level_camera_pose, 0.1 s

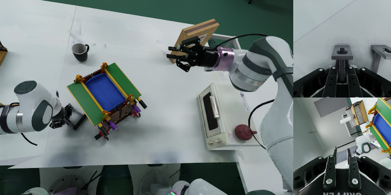R 166 397 386, -100 7 5, 5 92 -39, 26. L -275 854 229, 15 99 -8, 47 0 88, 14. Camera 868, 17 89 43, 98 -19 0
R542599346400507505505592461026 L431713307515599492547500588014

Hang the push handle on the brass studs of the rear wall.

R542599346400507505505592461027 L431713307515599492547500588000
